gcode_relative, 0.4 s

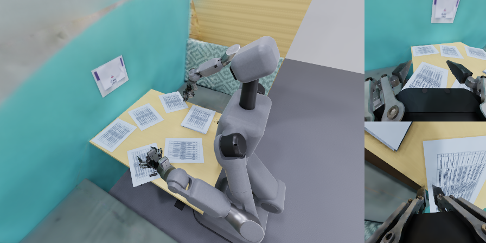R 555 -411 15, 26 5 -96, 62 75 21, 20. L 415 328 214, 92 -28 -28, -28 -96 3, 88. Camera -23 672 991, 34 -61 -72, -87 -49 0

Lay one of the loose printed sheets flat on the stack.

T1 G91 G1 X0.2 Y0.3 Z-1.3 A0.2 B-0.3 C0.1 S11.3
